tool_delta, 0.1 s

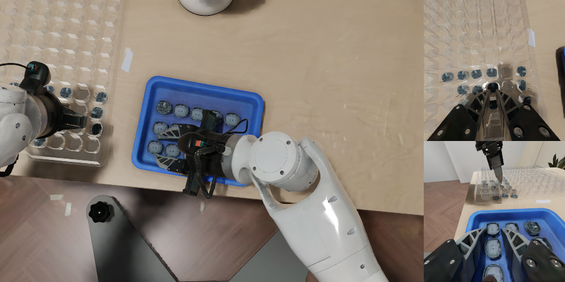R -74 853 143, -80 57 19, 23 0 97, 33. L -256 838 205, 6 95 30, 98 0 -18, 8. Camera 869, 2 98 18, 100 -2 0

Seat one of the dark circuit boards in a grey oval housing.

R500500500500500500499 L508499478500501500496
